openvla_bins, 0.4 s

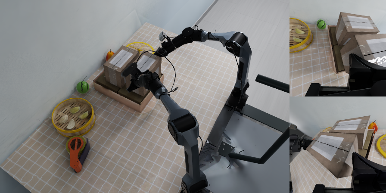R 48 -220 1356, -83 48 28, 1 -50 87, 0. L -57 -79 1245, -37 -5 93, 69 -68 24, 0. Camera 1140, 0 -62 -79

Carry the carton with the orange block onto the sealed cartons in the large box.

123 125 130 128 128 129 0 123 127 130 127 128 128 0
